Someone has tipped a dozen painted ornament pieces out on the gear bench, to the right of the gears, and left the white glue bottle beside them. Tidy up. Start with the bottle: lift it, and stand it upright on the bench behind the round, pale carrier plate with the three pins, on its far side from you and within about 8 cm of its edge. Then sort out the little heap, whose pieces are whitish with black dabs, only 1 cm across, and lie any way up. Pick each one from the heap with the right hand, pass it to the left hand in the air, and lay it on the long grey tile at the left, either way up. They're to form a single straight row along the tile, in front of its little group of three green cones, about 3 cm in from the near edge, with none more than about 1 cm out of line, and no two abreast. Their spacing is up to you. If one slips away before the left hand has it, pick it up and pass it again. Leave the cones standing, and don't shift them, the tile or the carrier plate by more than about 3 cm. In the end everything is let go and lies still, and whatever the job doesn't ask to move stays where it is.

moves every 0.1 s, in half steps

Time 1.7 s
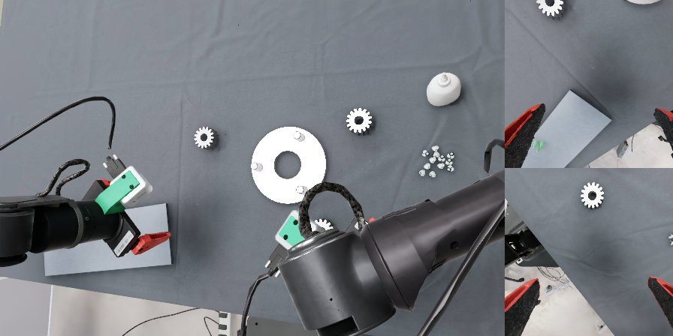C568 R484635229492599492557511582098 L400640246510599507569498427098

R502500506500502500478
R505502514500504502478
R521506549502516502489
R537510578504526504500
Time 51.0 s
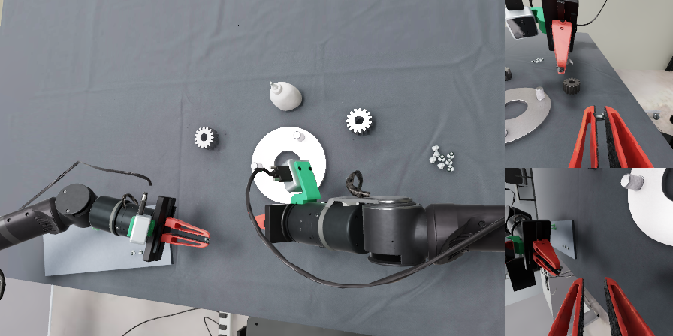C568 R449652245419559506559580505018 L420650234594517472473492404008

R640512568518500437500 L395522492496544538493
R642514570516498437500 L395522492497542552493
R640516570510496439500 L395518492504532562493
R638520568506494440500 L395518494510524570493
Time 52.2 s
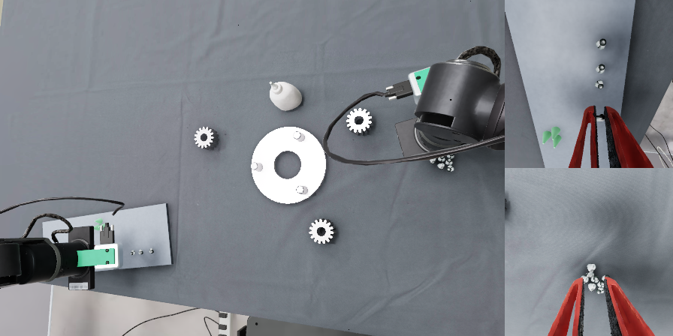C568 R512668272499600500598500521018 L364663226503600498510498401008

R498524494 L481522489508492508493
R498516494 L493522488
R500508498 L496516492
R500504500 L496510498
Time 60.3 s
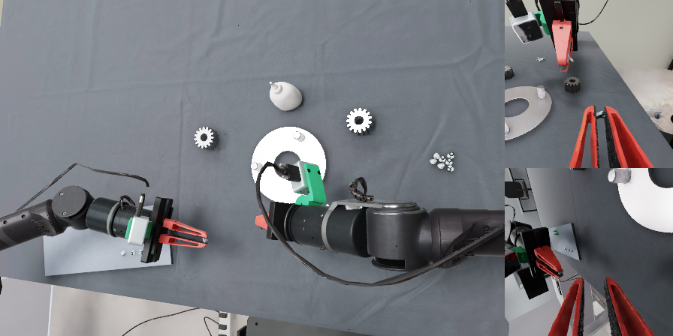C568 R450652244419559507557581485018 L419650234595519473474492404008

R650514561484528441500 L387524493498540540493
R652512565486532441500 L385524493499536550493
R652516563485532443500 L385520493504526562493
R650518561485532445500 L385522493508520570493
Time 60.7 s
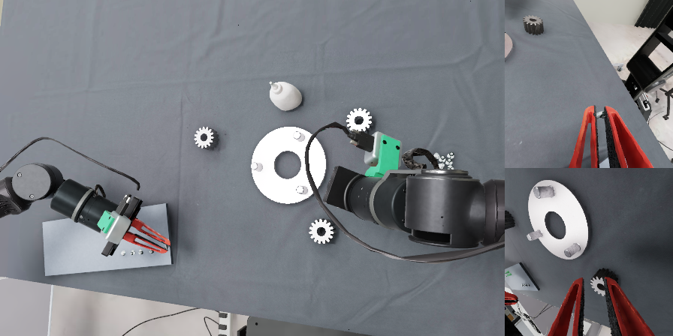C568 R476656252448585510578552465018 L399655231575546453459477412008

R652524563483536445500 L387516487516508575493
R648528559481536447500 L387516489525496579493
R631530554483532453500 L385512485535484578493
R617528547486530459500 L385514485541472578493
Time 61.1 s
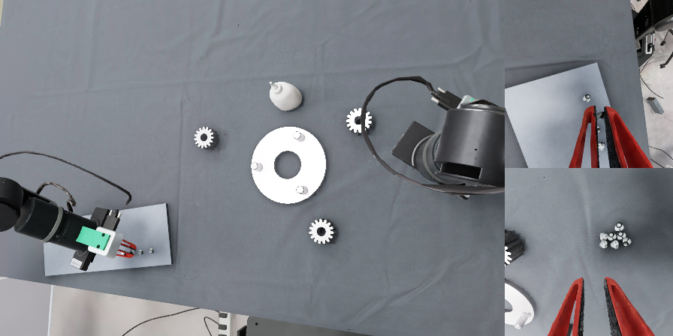C568 R509664264490599504578511439018 L374660228531589468482472406008

R576528530488520475500 L397510480544466566493
R541526518493512486500 L407512477545464555493
R514526505496506494500 L434514476532474534493
R502528500 L463518478517486517493
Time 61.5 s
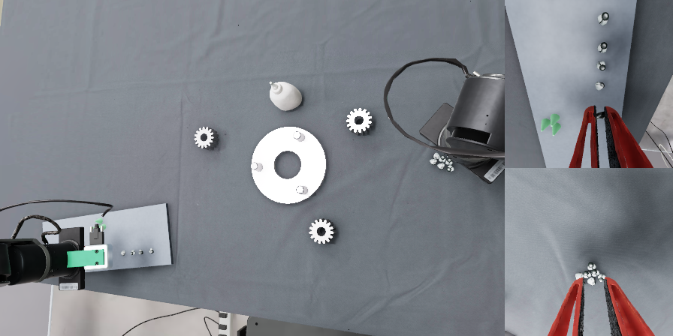C568 R518667268499600500573501432018 L359663226504600497508497400008

R498522498 L481522487506492508493
R498516498 L493524490
R498508498 L498518496
R498506498 L500512500
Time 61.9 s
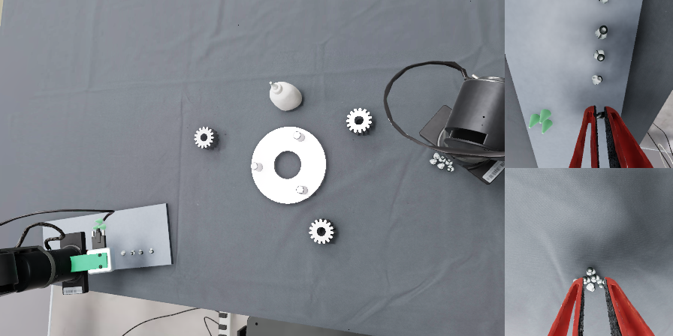C568 R518670268499600499573500432018 L356666224500600500511500401008

R498504500 L502506502
L502504502
L502504502
hold
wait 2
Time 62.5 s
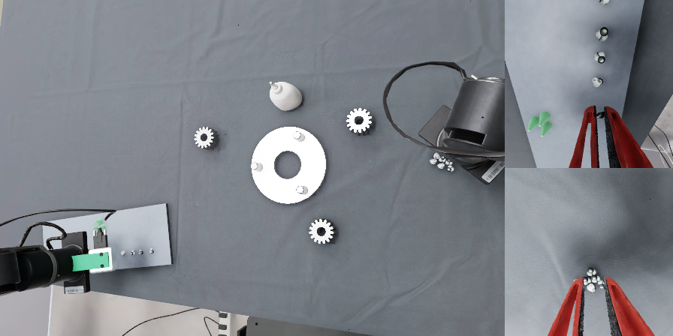C568 R517671268499600499573500432018 L356667224500600500512500401008

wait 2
R500504498 L500508500
R498508498 L500514500
R498516498 L502522498
R498522498 L502528498
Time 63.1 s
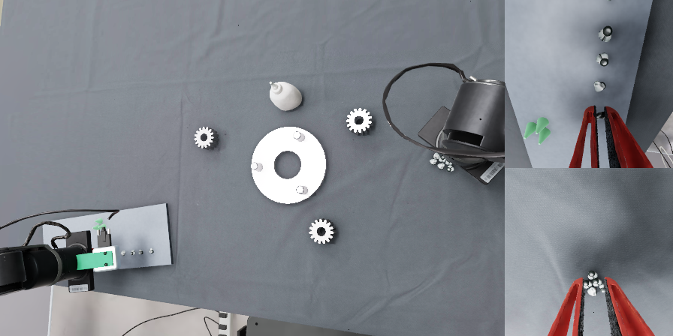C568 R517673268499600500573500432018 L356670225500600500512500401008

R498522498 L502522498
R498520496 L502514498
R498514498 L502506500500500500514
R500508498 L500502498500500500513
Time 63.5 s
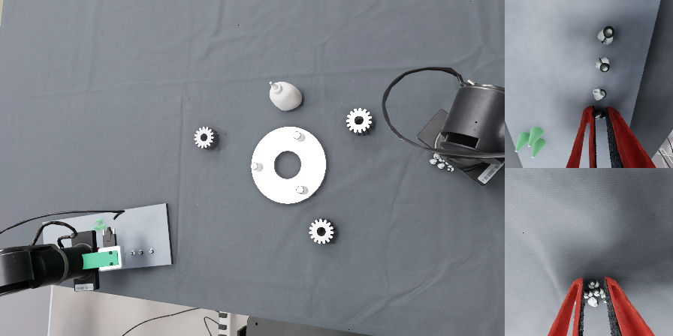C568 R517676267499600500573500432018 L356673224500600500512500401014

R500504500500500498482 L500500498500500500510
R500502500500500498482
R500502498500500500493
R500502498500500500493
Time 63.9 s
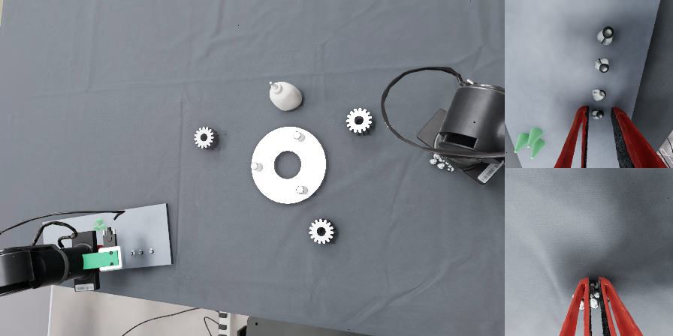C568 R517676268500600500574500432008 L357673224500600500512500401020

R500502498500500500493
L500494500
L500490500
R500496498 L502476502
R500490498 L502462502498502498500
R498470498 L520460507483514487500
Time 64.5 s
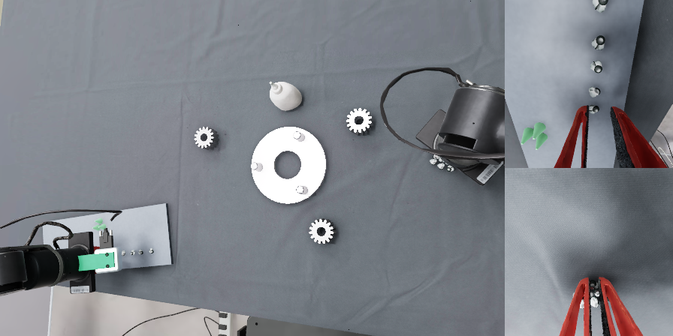C568 R517675267500600499574500433008 L358668223503600495509495400020

R496450498500498502493 L537466512473524476500
R472446498507492510493 L566468530465528456500
R451450493513488517493 L590466533456534438500
R414454477516480529493 L601466542464528426500
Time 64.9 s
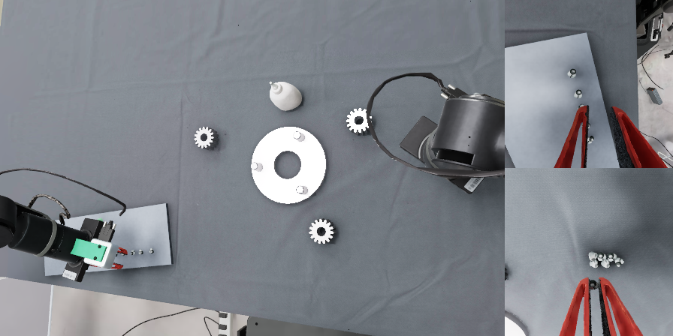C568 R508667264490599504578510438008 L372661225533587464478470407020

R392456468518474537493 L607466542469518422500
R379456461521470543493 L604466536479506423500
R375460457521470545493 L606468532485496423500
R375468453519470547493 L602472524492484430500
